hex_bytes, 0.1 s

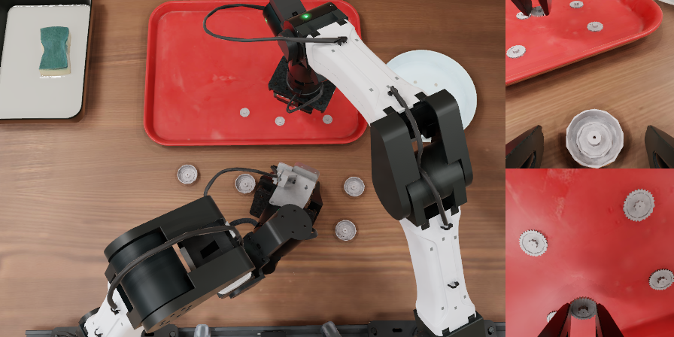R 81 875 395, 0 100 1, 90 1 -43, 17. L 77 900 260, 37 47 80, 91 1 -42, 66. Camera 913, 0 95 30, 100 0 0

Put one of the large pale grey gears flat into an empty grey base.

76E8657CF80B7587F6DFB80080080080080080052B
